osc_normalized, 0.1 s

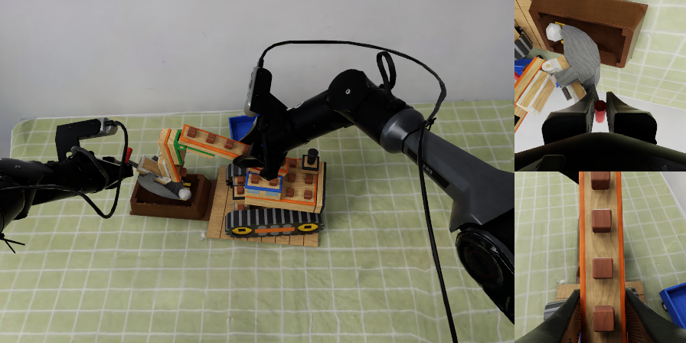R 386 54 187, 8 74 -67, 99 -12 -1, 31. L 390 285 136, 60 -28 -75, 9 95 -28, 12. Camera 13 -3 711, 54 5 -84, 1 -100 -5

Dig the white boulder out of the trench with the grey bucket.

[0.000, 0.000, 0.000, 0.000, 0.000, 0.000, 0.46, 0.000, 0.000, 0.000, 0.000, 0.000, 0.000, 0.85]
